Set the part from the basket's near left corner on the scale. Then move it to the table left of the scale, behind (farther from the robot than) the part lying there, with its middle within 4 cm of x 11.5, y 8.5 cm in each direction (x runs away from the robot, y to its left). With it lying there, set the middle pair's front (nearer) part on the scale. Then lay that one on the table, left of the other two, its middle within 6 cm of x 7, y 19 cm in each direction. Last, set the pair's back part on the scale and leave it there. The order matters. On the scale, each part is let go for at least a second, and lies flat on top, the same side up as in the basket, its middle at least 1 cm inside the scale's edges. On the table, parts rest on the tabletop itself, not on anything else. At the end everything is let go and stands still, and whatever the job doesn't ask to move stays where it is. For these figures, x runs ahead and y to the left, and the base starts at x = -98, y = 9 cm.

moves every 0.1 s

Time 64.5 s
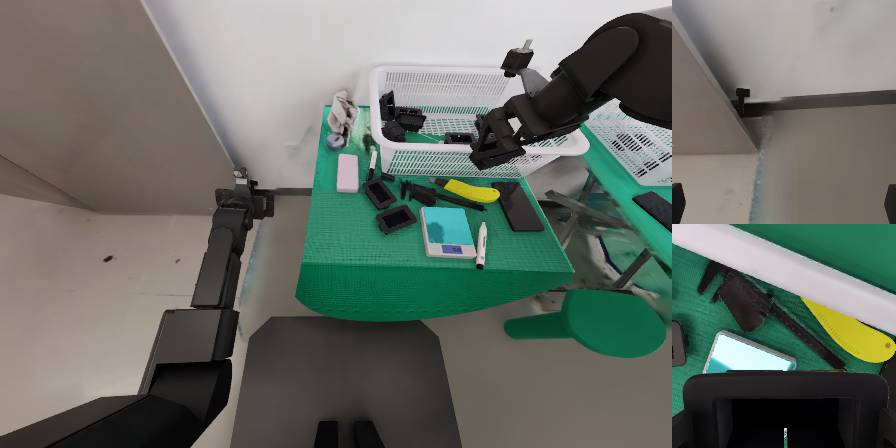C560 R575564328491596525593499536081e639509269 L439624349490554584599517502099e435601232

R485516468499492500500
R486522468498493500500
R489532470497494499500
R492538472496496499500
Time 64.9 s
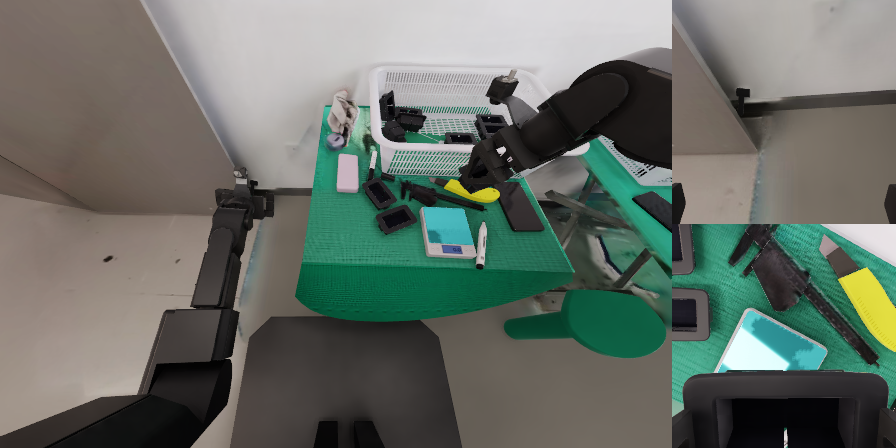C560 R570570319488596526590499543081e639511268 L439624349490554584599517502099e435601232

R493539476496498499500
R495540480496498499500
R495541485496497499500
R496539488496497499500
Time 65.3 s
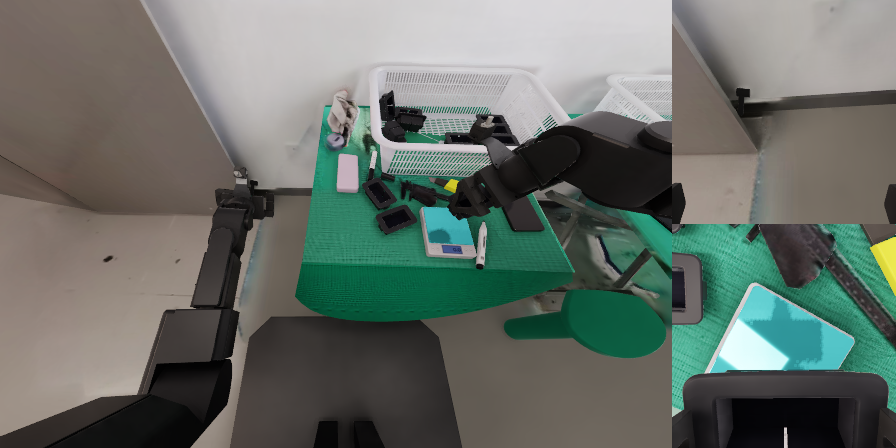C560 R569582314489597524590499544081e639516268 L439624349490554584599517502099e435601232

R496528492496498499500
R496524496497498500500
R495523499
R498526496
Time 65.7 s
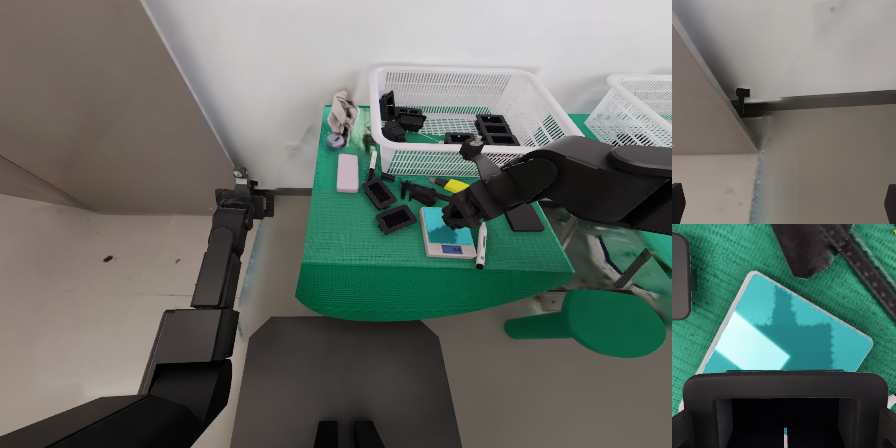C560 R569591312489597522589500546081e638519269 L439624349490554584599517502099e435601232

R496522496
R496516497
R496514498
R496515498
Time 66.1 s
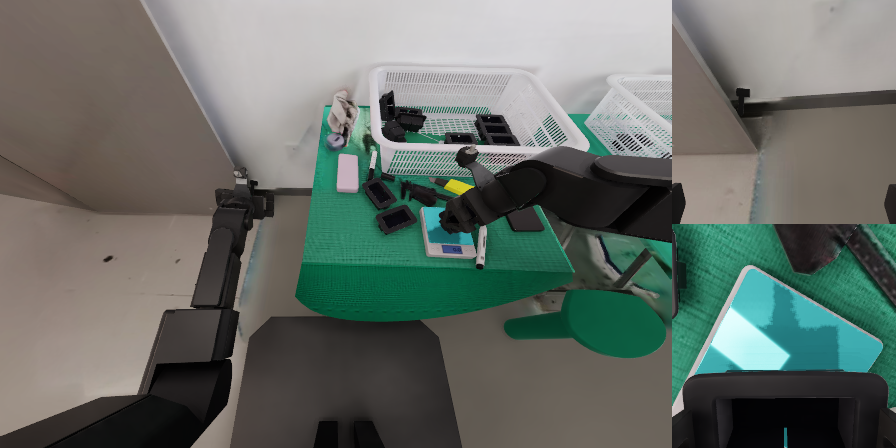C560 R569594312489597522589500546081e638521270 L439624349490554584599517502099e435601232

R495516498
R495516497
R495516497
R496513497
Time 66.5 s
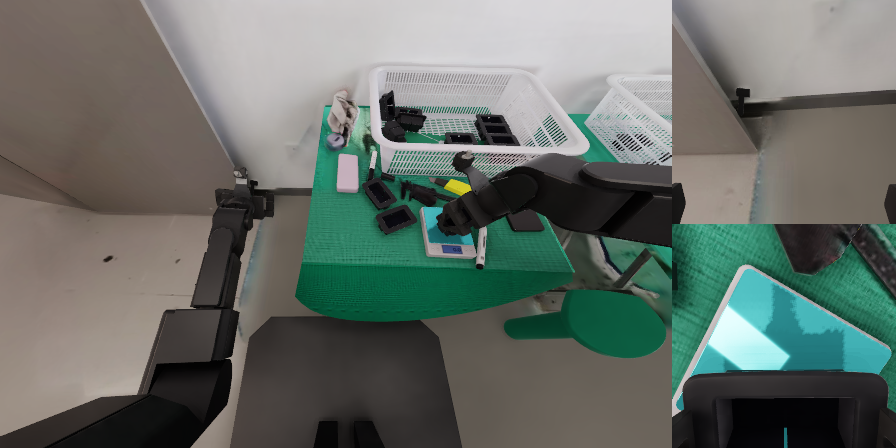C560 R569597312489597522589500546081e637522270 L439624349490554584599517502099e435601232

R496510497
R495508498
R495508498
R495508497
R495508497
R495508497
R495507497
R495507497
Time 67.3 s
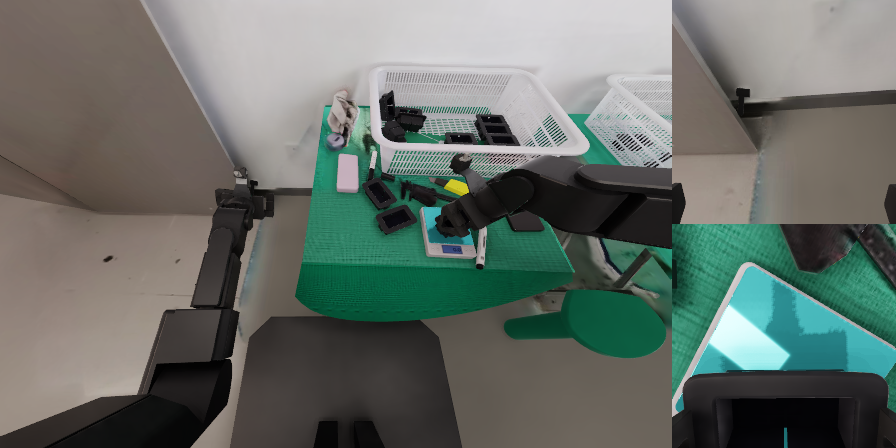C560 R569598312489597521589500546081e637523271 L439624349490554584599517502099e435601232

R497506498
R498505498
R498505498
R498505498
R498505498
R498505498
R498503499
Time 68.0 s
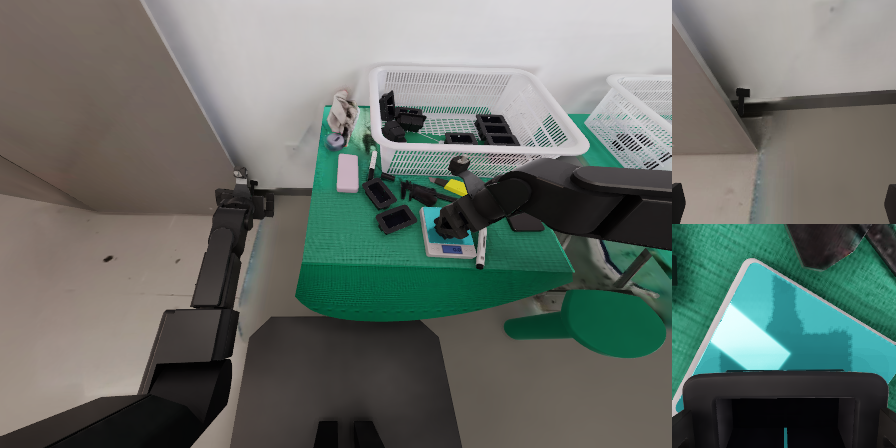C560 R569599311489597520589500546081e637523271 L439624349490554584599517502099e435601232

R498502500
hold
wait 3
R500501499500500499519
R500501499500500499519
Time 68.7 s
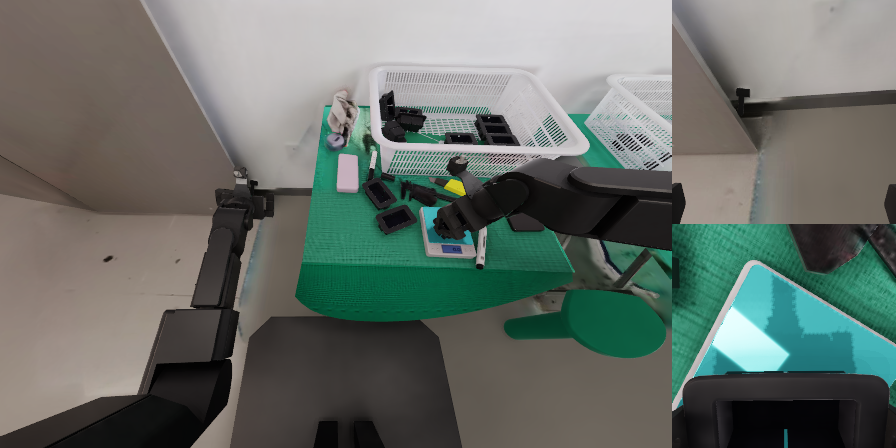C560 R568600312489597521588500547093e637524272 L439624349490554584599517502099e435601232

R499500499499500500511
hold
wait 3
R502493499
R503487498
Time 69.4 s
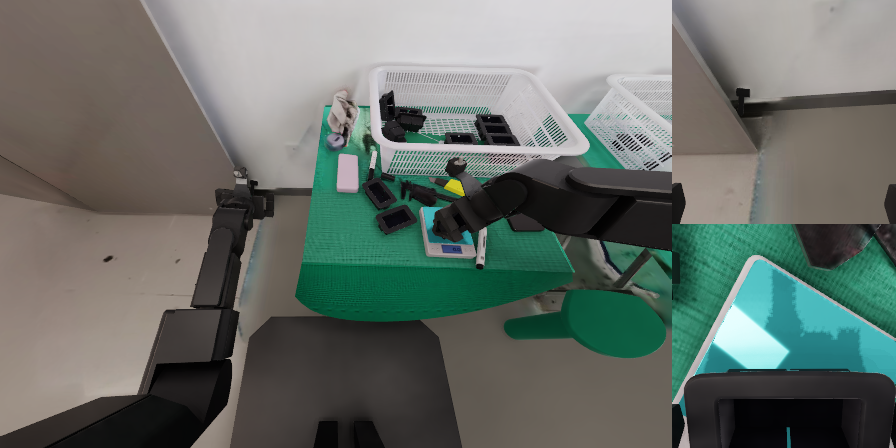C560 R568600311490598519588500547099e636524272 L439623349490554584599517502099e435601232

R503481497
R503477497
R505481500
R505488502
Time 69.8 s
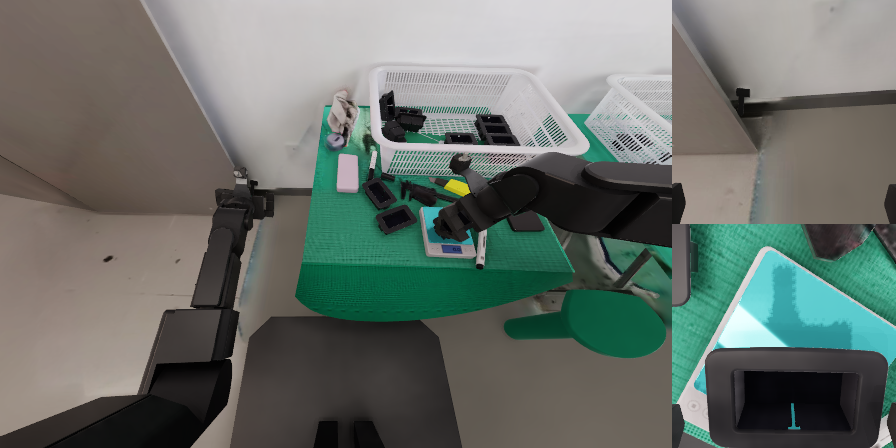C560 R568596309490598518588500548099e637522271 L439623349490554584599517502099e435601232

R504493501
R504493501
R504493501
R504493501
R504493501
R503495502
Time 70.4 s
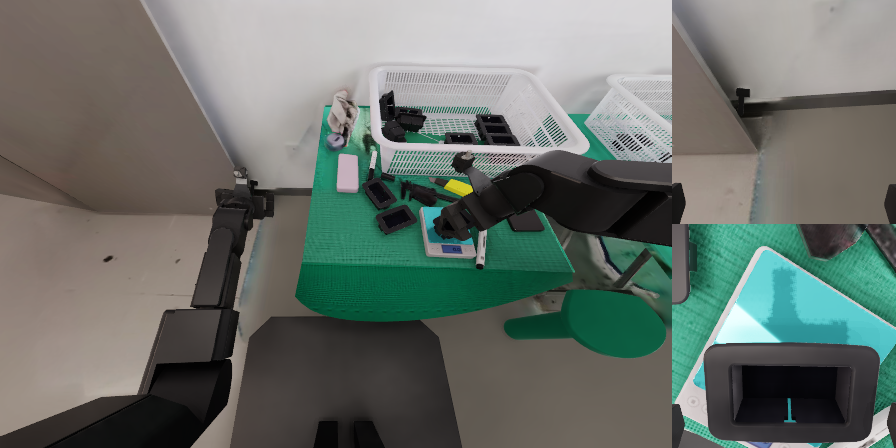C560 R569595309490598519588500548099e638521270 L439623349490554584599517502099e435601232

R501498501
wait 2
R501504501
R501509501
R502511501
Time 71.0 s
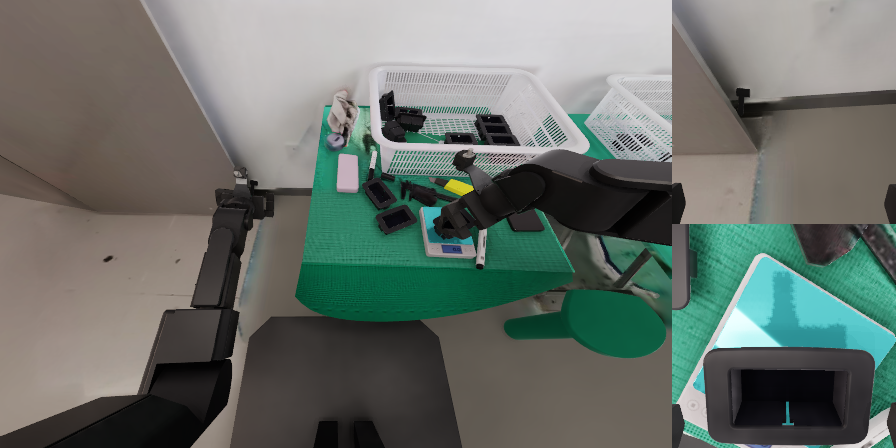C560 R568594310489597521588500547099e638521270 L439623349490554584599517502099e435601232

R501511500
R500513500
R499515499
R500512499
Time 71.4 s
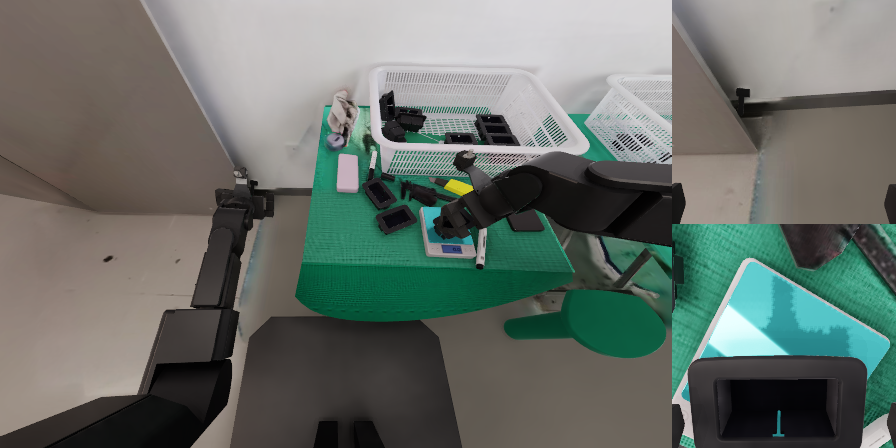C560 R570596311490597521589499546099e638522270 L439623349490554584599517502099e435601232

R498512498
R497513498
R496513498
R496511497
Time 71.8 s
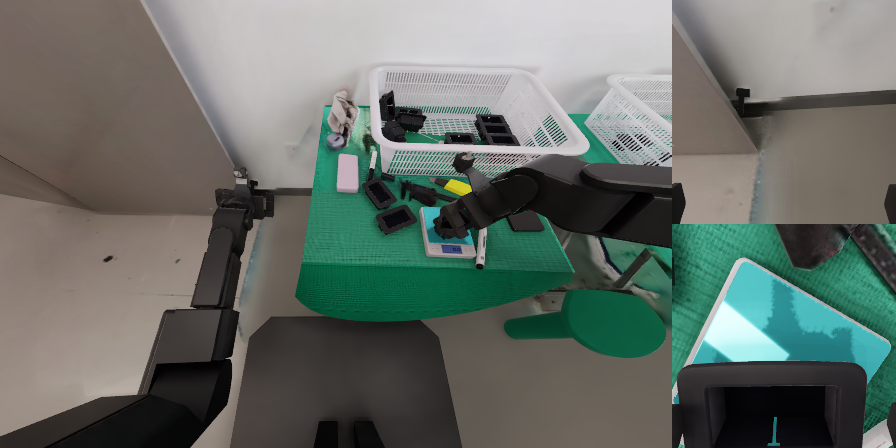C560 R570597312490597521589499545099e638522270 L439623349490554584599517502099e435601232

R496509497
R497509497
R497509497
R497509497
R497509497
R497509496
R497506497
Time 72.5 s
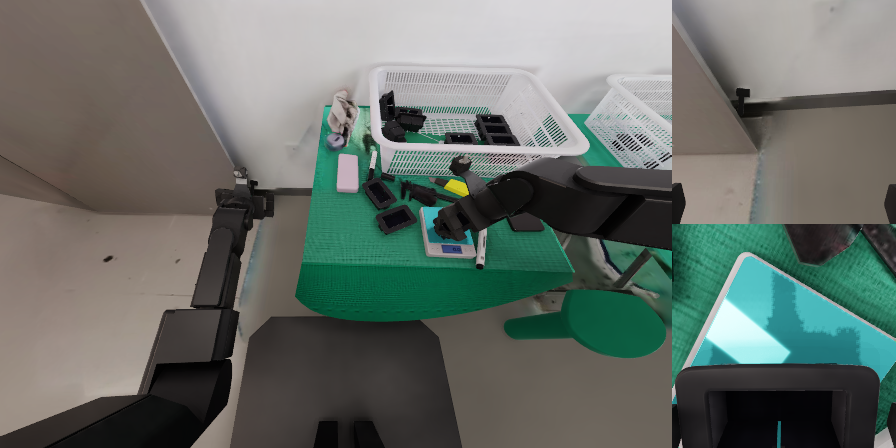C560 R569599311490597520589500546099e637523271 L439623349490554584599517502099e435601232

R498503499
R498502500
R498502500
R498502500
R498502500
R498502500
R499502500
R499502500
R499502500
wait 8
R500500500500501500495
R500500500500501500495
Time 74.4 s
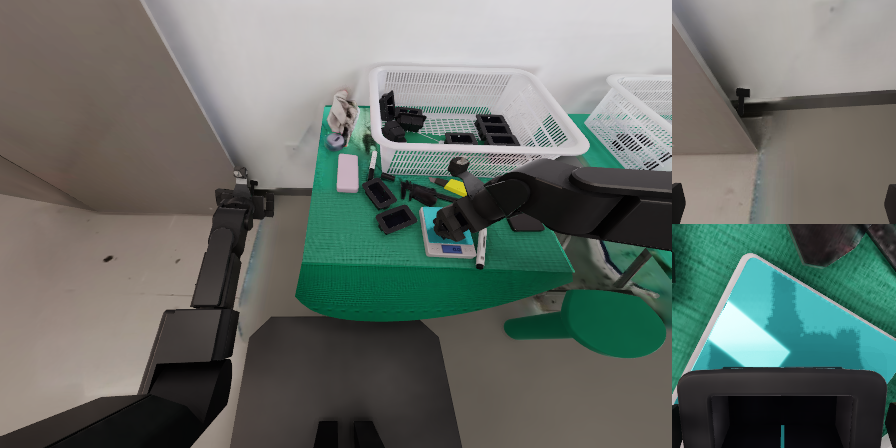C560 R569600311490597520589500546096e637523271 L439623349490554584599517502099e435601232

R500500499500500500495
R500500499500500500495
R500500499500500500495
R499500499500500500495
